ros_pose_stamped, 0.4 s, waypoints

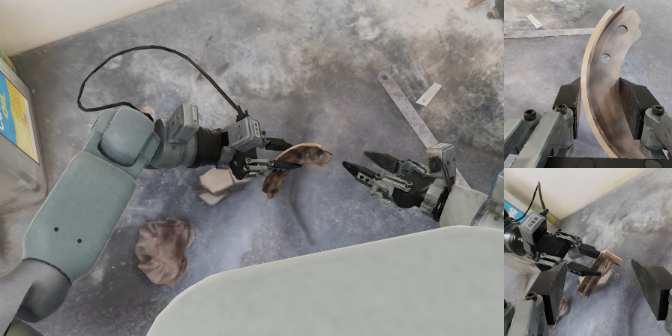R 313 -183 229, 68 62 -40, 31 -73 -60, 58. L 361 -97 138, -15 -88 -45, -98 6 21, 31. Camera 86 32 1212, 24 -5 -97, -20 -98 0
right_pose: {position: {x: 0.3133, y: -0.1829, z: 0.2293}, orientation: {x: -0.838, y: -0.006, z: -0.407, w: 0.364}}
right_gripper: {position: 0.0584}
left_pose: {position: {x: 0.3612, y: -0.0970, z: 0.1377}, orientation: {x: 0.622, y: -0.580, z: 0.291, w: 0.438}}
left_gripper: {position: 0.0307}

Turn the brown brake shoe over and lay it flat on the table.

right_pose: {position: {x: 0.3201, y: -0.1735, z: 0.2238}, orientation: {x: -0.779, y: 0.026, z: -0.357, w: 0.515}}
right_gripper: {position: 0.0576}
left_pose: {position: {x: 0.3705, y: -0.1001, z: 0.1814}, orientation: {x: 0.614, y: -0.408, z: 0.367, w: 0.567}}
left_gripper: {position: 0.0000}
